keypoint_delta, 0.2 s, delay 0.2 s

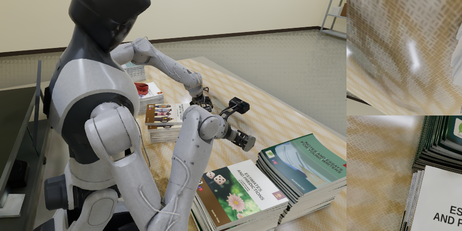R 252 536 679, 69 57 44, 56 -3 -83, 121. L 178 740 1203, 32 91 25, -94 35 -7, 119. Camera 853, 0 54 84, 100 0 0

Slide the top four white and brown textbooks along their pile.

L456506496490502497500504499
